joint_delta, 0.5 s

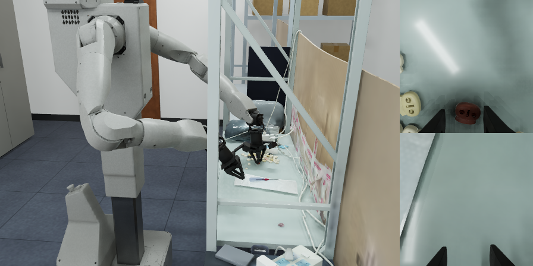R joints -20 -53 53 103 -82 -23 -44, 569 -252 104, 64 0 -77, 0 -100 0, 32. L joints 62 26 -98 -62 84 51 -8, 657 97 17, 14 -10 -99, -58 -82 0, 29. Torso joints -172. Base. Camera 538 -1619 782, -9 93 -34, 99 10 0

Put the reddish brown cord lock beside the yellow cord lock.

R500500500500500500500501 L500495498508497496504499 B500500500
